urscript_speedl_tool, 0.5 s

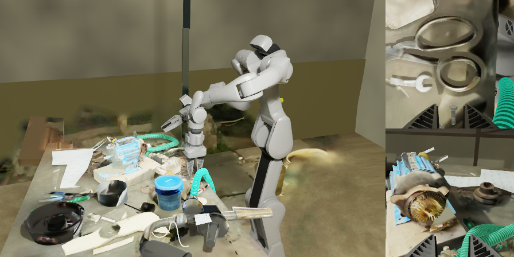R -150 671 1845, -81 48 -33, -38 0 93, 36. L 6 831 1607, -4 100 9, 93 0 38, 27. Camera 870, 0 34 94, 100 0 0

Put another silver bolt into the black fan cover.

speedl(in_tool([0.000, 0.000, 0.000, 0.00, 0.00, 0.00]), a=5) # right
rq_move(178) # right
speedl(in_tool([-0.001, 0.007, 0.030, 0.00, 0.00, 0.00]), a=5) # left
rq_move(195) # left
